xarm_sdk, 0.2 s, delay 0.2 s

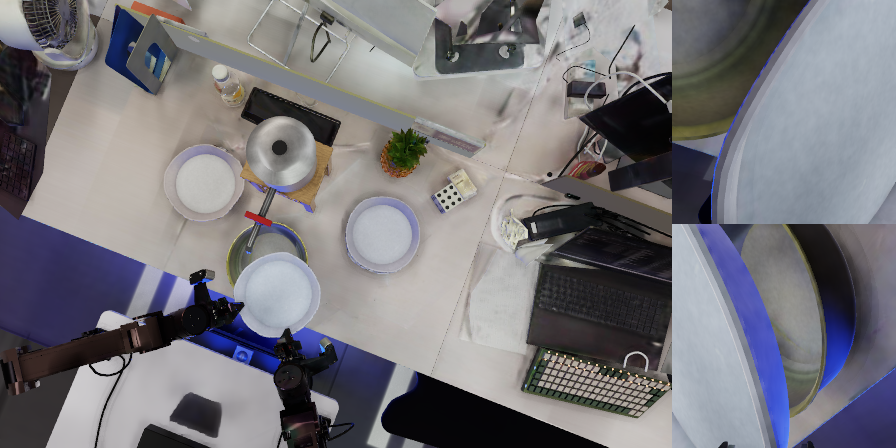R 222 -150 195, 57 41 -71, -58 -41 -70, 20. L 244 -20 186, 42 -55 -72, 44 -57 69, 3. Camera 426 -190 1514, 6 2 -100, 36 -93 0
right.set_servo_cartesian([222.5, -150.0, 194.7, -135.3, 0.5, -54.7])
right.set_gripper_position(194)
left.set_servo_cartesian([244.1, -20.1, 186.2, 136.0, -0.1, 37.6])
left.set_gripper_position(27)

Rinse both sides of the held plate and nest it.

right.set_servo_cartesian([213.8, -159.7, 203.9, -135.7, 0.6, -54.8])
right.set_gripper_position(202)
left.set_servo_cartesian([247.0, -17.4, 187.4, 135.6, -0.2, 37.6])
left.set_gripper_position(0)
